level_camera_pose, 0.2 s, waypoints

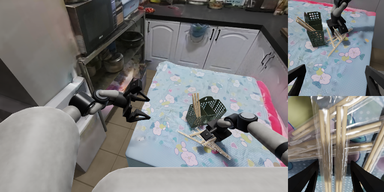R 377 707 382, -1 100 0, -46 0 89, 47. L 14 447 369, 89 45 1, 1 1 -100, 89. Base. Camera 730, 0 71 70, 100 0 0
R594677345499600500454500589047 L504612342589545501501501400089 B500500500

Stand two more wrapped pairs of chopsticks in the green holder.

R594677345500600500454500589032 L503612342589545502502500400089
